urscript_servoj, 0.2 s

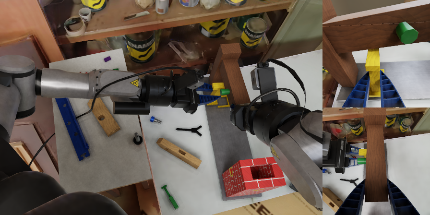R joints 67 -167 -77 -96 82 -32 110, 490 16 168, 38 46 -80, 76 -65 -1, 40. L joints -33 56 -51 -92 -45 2 -9, 525 110 61, 73 -62 -31, -65 -76 -2, 18. Camera 152 -21 775, 29 28 -91, 69 -72 0
servoj([1.1770, -2.9175, -1.3434, -1.6753, 1.4302, -0.5560, 1.9135]) # right
rq_move(155) # right
servoj([-0.5833, 0.9713, -0.8919, -1.6089, -0.7813, 0.0289, -0.1502]) # left
rq_move(210) # left

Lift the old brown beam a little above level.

rq_move(255) # right
servoj([-0.5931, 0.9632, -0.8983, -1.5972, -0.7794, 0.0265, -0.1515]) # left
rq_move(255) # left
